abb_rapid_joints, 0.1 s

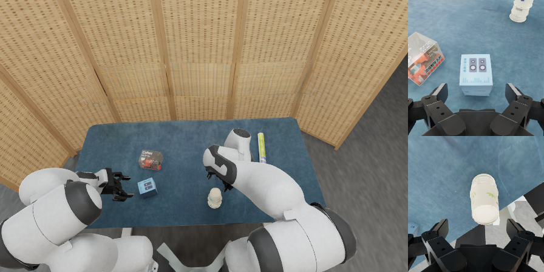R joints 10 -20 3 -157 23 125 -5, 312 -120 186, -23 27 -94, -70 -72 -3, 85. L joints 8 -6 25 -160 -55 126 102, 336 303 129, 24 -67 -71, -94 -34 0, 85. Camera -103 -50 1185, 57 -2 -82, -3 -100 0
T_ROB_R: MoveAbsJ [9.5,-19.8,3.2,-157.0,23.4,124.8,-4.5], vmax, fine, tool0;
T_ROB_R: g_MoveTo 84.8;
T_ROB_L: MoveAbsJ [8.2,-6.4,24.6,-159.6,-54.7,126.3,101.9], vmax, fine, tool0;
T_ROB_L: g_MoveTo 84.5;

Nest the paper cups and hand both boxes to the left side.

T_ROB_R: MoveAbsJ [8.2,-21.8,3.1,-157.3,20.5,122.7,-2.7], vmax, fine, tool0;
T_ROB_R: g_MoveTo 85.0;
T_ROB_L: g_MoveTo 84.7;
